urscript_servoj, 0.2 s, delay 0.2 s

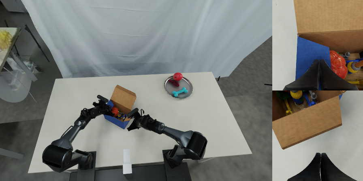R joints 28 81 -48 -13 39 29, 207 -43 137, 35 23 -91, 56 -83 0, 0. L joints -21 75 -42 -28 24 38, 312 142 159, 57 -36 -74, -54 -84 -1, 0. Camera -149 -11 1054, 56 -4 -83, -3 -100 3
servoj([0.4822, 1.4087, -0.8319, -0.2319, 0.6879, 0.5088]) # right
rq_move(255) # right
servoj([-0.3736, 1.3155, -0.7296, -0.4905, 0.4120, 0.6713]) # left
rq_move(255) # left

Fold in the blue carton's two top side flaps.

servoj([0.4920, 1.4979, -1.1172, -0.2025, 0.8597, 0.4678]) # right
servoj([-0.3915, 1.2175, -0.9148, -0.2877, 0.7035, 0.4227]) # left
